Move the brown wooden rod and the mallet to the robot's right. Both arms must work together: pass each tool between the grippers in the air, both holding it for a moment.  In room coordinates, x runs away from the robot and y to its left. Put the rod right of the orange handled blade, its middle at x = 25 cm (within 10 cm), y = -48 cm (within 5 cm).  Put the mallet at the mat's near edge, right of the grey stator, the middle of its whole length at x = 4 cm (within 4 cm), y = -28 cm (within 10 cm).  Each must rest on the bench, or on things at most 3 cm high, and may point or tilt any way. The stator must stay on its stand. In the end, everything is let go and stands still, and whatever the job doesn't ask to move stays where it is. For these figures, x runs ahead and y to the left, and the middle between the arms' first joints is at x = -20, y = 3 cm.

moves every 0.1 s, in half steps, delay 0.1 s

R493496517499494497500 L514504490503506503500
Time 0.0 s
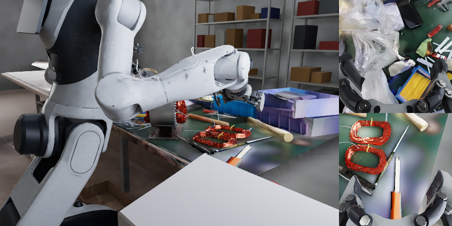C514 R564555492540558571587500451121e463538435 L463548666575558532536505407120e369542590

R486492533495490496500 L528508477505512506500
R476486551494484494490 L547510464505520510500
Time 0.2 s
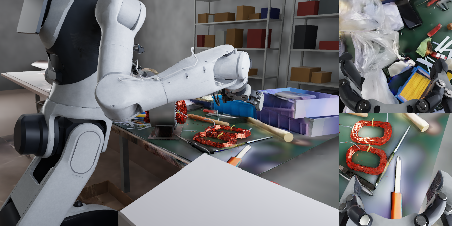C514 R562554495539559571589498453121e463538435 L466548663575558530533507406120e370542591

R473482561492478493490e519478472 L555514458509524513500
R478486552494482494493e520474469 L546510466508520509500
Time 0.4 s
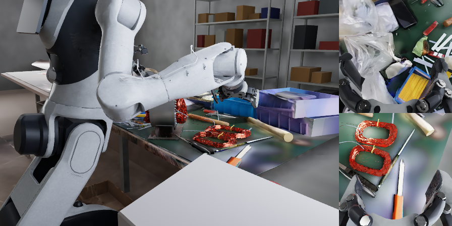C514 R560552501535559572591495460113e465536433 L471550659575561526524511404120e371542593

R474490549492482493492 L547512464508520509500
R470490558492480493493 L552514462509524513500
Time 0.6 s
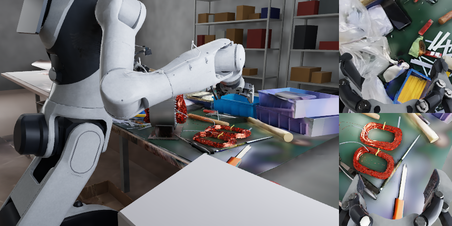C514 R558551506532561573593492465109e467534431 L475551656575563523518514403120e373541595

R476488551494482494495 L547512464507522511500
R478486552492482493492e535478482 L546512466508520509500
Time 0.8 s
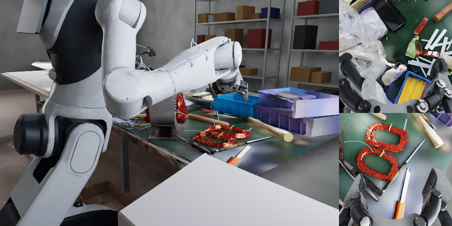C514 R555550511529562573595489472105e470533430 L480552652574565518509517402120e375541598

R473486559490482493493e544472480 L552516462509522511500
R473488552492482493500 L547512464507520511500
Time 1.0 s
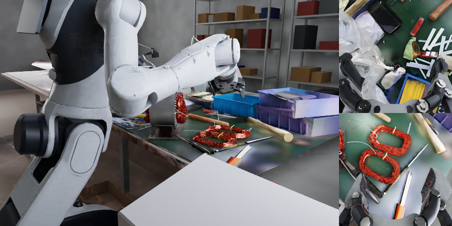C514 R552549517526564573597486478099e473531429 L485554648572567514501520402120e378541600

R476488551494482494492 L546514466507520511500
R476484557494480494493 L551520463509522513500
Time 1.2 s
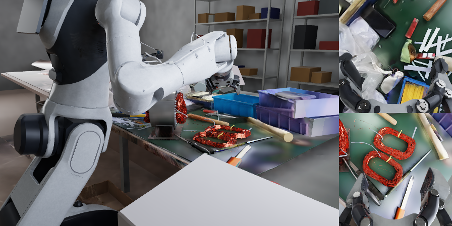C514 R550548522523565573597484484096e477530429 L489555645571570511493523403120e382540602

R478486552494482494495 L546518466507520511500e528488532
R476484551494482494493 L547518464506520508490e528486532
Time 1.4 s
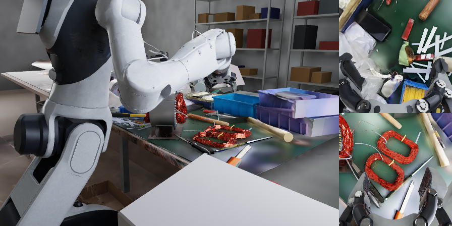C514 R548546527519566573598482491092e481529429 L495557641569572508485525404120e385539605

R474484557492480493493e560474504 L549524463507522511490
R475484553494482494500e555474505 L547520464507520511493
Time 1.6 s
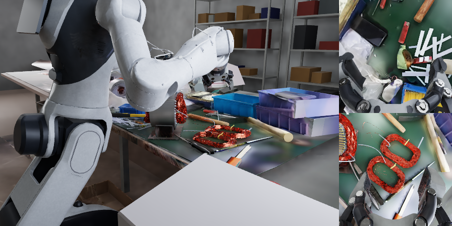C514 R545545533516568572598480498086e487527430 L499560638566575505477526406112e388538607

R476486551494482494492 L547520464507520511485
R474484557494480492493 L552526462509522511486e544480528
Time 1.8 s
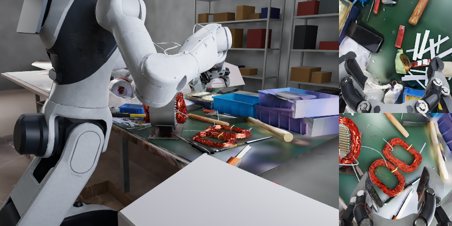C514 R542544538513569571597478504083e492525431 L504562634564577502470528409106e392537609

R478484552494484492500 L547524464507520511491e539478529
R478484552494484494492 L543526469507520511484
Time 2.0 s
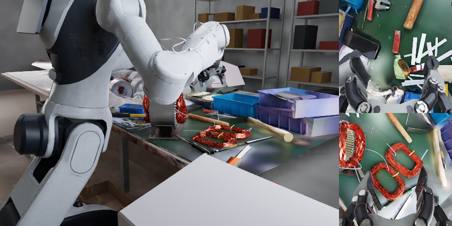C514 R540543543510570570596476511079e497524433 L509564630561579500462529412097e397535611

R477484556492480493493 L549530465507522511485
R480482552494482492495 L547528462507520511491
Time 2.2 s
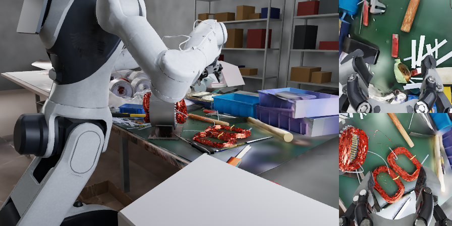C514 R537542548507573568595474518073e502523437 L513567627558582497454529416084e402533612

R479482554494482492492 L547526464507520511485e551470518
R475484555494482494493e547488550 L549528465507520511486e552466522
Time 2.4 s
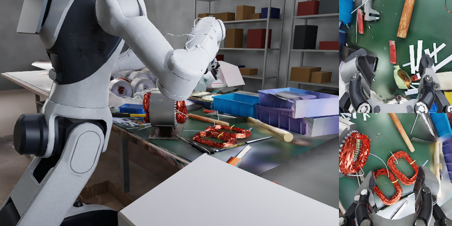C514 R535541553505574567593472524070e506523442 L518570623555583495448529420078e407531613

R478482552495484494500e545482543 L542526471510520509491
R489488530497490495500 L526516483506512506500
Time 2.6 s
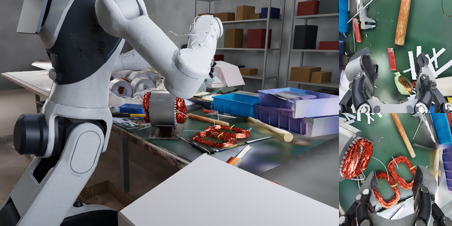C514 R533539558502575566591471530066e510522447 L522573620551585494441530425070e412528614

R490490524497492497493 L522512484503508505486
R488494526497492497493e525484522 L522514484503510505486e527474515
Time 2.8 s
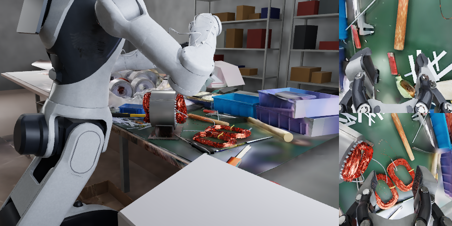C514 R532538560502576565590470533063e513521449 L524574619550586493439530427065e415526614

R487492527499492497495e526478518 L522514482503510505491e526470517
R494494519497494497500 L514510494505508504500
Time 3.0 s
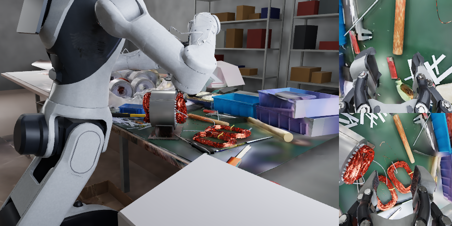C514 R530538563500576564588470536059e515520451 L527575616548587492435529430056e417524615

R495494515498494499500 L513508493503506503500
R493494515498496499500e517482507 L511508491503506503500
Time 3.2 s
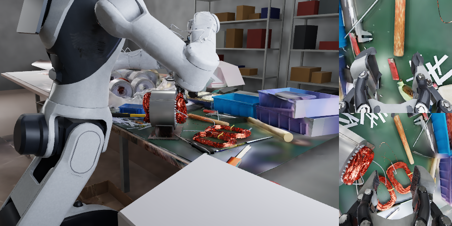C514 R530537565499577564588470538059e516518453 L528576616547588492434529431056e419523616

R495496511499496497500e518476503 L511506493e515478511
R497496510 L511506493501504503500e514476515
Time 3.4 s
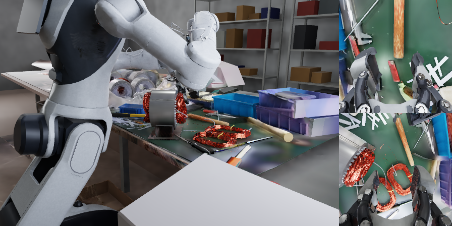C514 R529537566499577563587469539059e518517454 L529577614547588491433529432056e421521616

R497498510498496499500 L508506500503504503500
R497498510 L507506498503504503500
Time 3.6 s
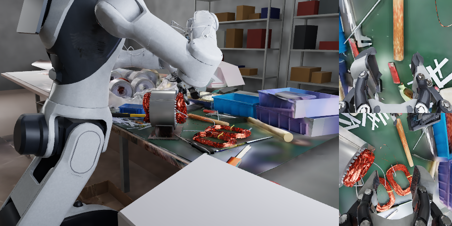C514 R529537567499578563586469540059e518516455 L530578614546589492431529433056e422520617

R498498508e513480500 L506504494
R499500504e510480495 L503502497
